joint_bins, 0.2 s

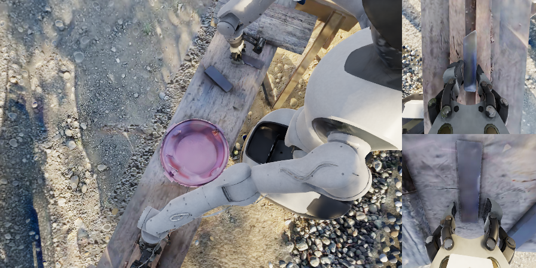R joints 11 -77 -63 -64 -118 -17 -58, 377 -209 10, -38 -3 -93, -7 100 0, 65. L joints 42 -70 -146 -41 104 40 -39, 363 753 48, -3 64 -77, 100 5 0, 26. Camera 288 415 1106, 9 -18 -98, -90 -44 0

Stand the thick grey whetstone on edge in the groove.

129 129 128 127 128 128 128 49 129 127 128 126 128 128 129 118
